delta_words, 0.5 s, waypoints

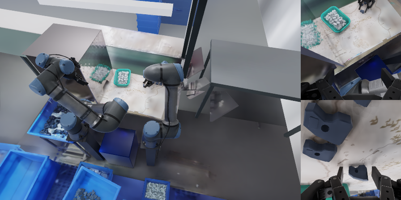R -57 1232 1028, -65 74 -18, 19 -7 -98, 56. L -461 835 734, 33 89 32, 71 -1 -70, 87. Camera 1250, 0 83 56, 100 0 0

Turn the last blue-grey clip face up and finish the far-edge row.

R up 4 tipnear 1 cw 2 tipright 1 close 54 L right 0 open 1
